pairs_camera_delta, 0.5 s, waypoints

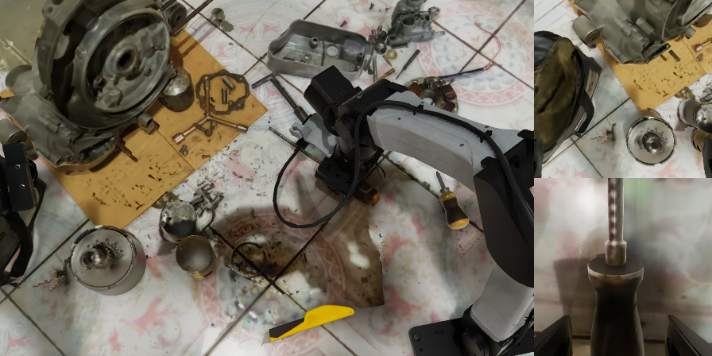R 132 -4 888, -1 34 94, 60 -75 27, 57. L -316 0 580, -9 -15 99, 99 -16 6, 98. Camera 862, 0 -33 -94

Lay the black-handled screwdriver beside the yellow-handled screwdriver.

R: position x=+6 y=+9 z=+5 rotation rx=-0.8 ry=+1.0 rz=+0.7 grip=+1 | L: position x=+0 y=+0 z=+0
